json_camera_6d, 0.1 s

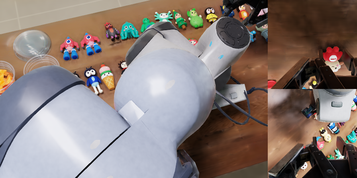R 232 -158 838, -44 53 72, -85 -51 -15, 44. L 137 0 971, -13 31 94, -94 27 -21, 41. Camera 864, 0 -49 -87
{"right": {"position": [0.232, -0.158, 0.838], "rotation": [-0.283, 0.678, -0.678, -0.850, -0.505, -0.151], "gripper": 0.044}, "left": {"position": [0.137, 0.000, 0.971], "rotation": [0.320, 0.913, -0.253, -0.939, 0.270, -0.215], "gripper": 0.041}}

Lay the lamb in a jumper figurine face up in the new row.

{"right": {"position": [0.232, -0.158, 0.838], "rotation": [-0.283, 0.679, -0.678, -0.850, -0.505, -0.151], "gripper": 0.044}, "left": {"position": [0.140, -0.006, 0.951], "rotation": [0.313, 0.915, -0.256, -0.941, 0.263, -0.212], "gripper": 0.050}}
